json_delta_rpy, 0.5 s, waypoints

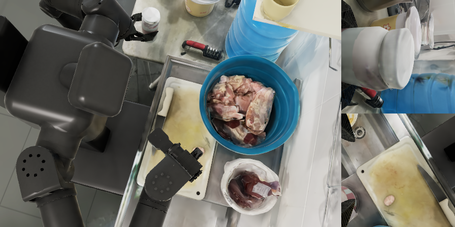R 316 -121 270, 0 0 -100, 52 86 0, 95. L 40 516 29, 75 59 -31, 62 -79 -1, 76. Camera 300 -208 1314, -6 25 -97, 97 25 0

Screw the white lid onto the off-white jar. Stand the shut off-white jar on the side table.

{"right": {"position": {"x": 0.2, "y": 0.0, "z": 0.1}}, "left": {"position": {"x": -0.6, "y": 7.1, "z": -26.2}, "rotation": {"roll": 0.1, "pitch": -0.5, "yaw": 0.6}, "grip": 0.60}}
